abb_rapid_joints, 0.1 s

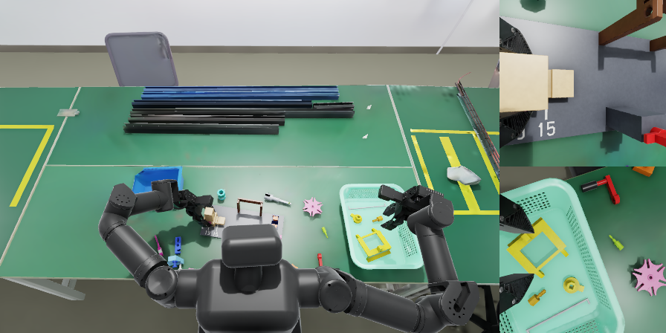R joints 56 -71 -64 -107 -2 21 92, 318 -546 251, 6 16 -98, 94 -35 0, 51. L joints 86 131 44 -89 41 -2 -36, 401 187 27, -8 -49 -87, -99 16 1, 60. Camera -161 -12 1384, 54 1 -84, 1 -100 -1
T_ROB_R: MoveAbsJ [56.4,-70.6,-64.5,-107.0,-1.6,21.0,91.6], vmax, fine, tool0;
T_ROB_R: g_MoveTo 50.9;
T_ROB_L: MoveAbsJ [85.8,131.4,43.9,-89.5,41.2,-1.5,-36.2], vmax, fine, tool0;
T_ROB_L: g_MoveTo 60.0;

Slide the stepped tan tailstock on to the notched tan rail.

T_ROB_R: g_MoveTo 50.1;
T_ROB_L: MoveAbsJ [85.7,132.1,44.1,-90.2,41.6,-0.7,-35.9], vmax, fine, tool0;
T_ROB_L: g_MoveTo 19.1;
